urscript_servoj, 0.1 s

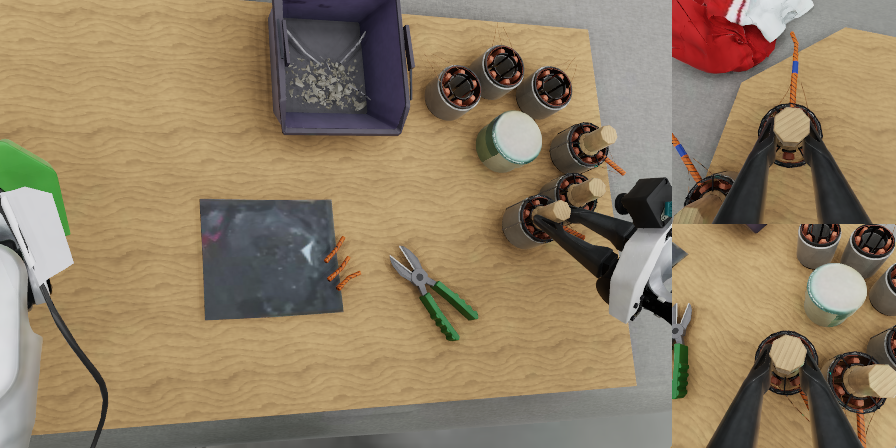R joints -10 -52 21 5 42 26 16, 287 -232 83, 62 49 -62, 62 -78 0, 18. L joints -20 27 -12 5 -29 23 38, 347 256 95, 77 18 -62, 23 -97 0, 17. Camera 161 202 712, 18 -33 -93, -10 -94 32
servoj([-0.1828, -0.9106, 0.3698, 0.0954, 0.7376, 0.4513, 0.2841]) # right
rq_move(141) # right
servoj([-0.3490, 0.4646, -0.2089, 0.0821, -0.4977, 0.3980, 0.6646]) # left
rq_move(147) # left

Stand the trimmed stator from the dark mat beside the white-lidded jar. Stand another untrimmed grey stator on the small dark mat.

servoj([-0.1959, -0.8858, 0.3870, 0.1405, 0.7062, 0.4643, 0.2515]) # right
rq_move(220) # right
servoj([-0.3163, 0.4801, -0.2284, 0.0364, -0.5099, 0.3438, 0.6616]) # left
rq_move(228) # left
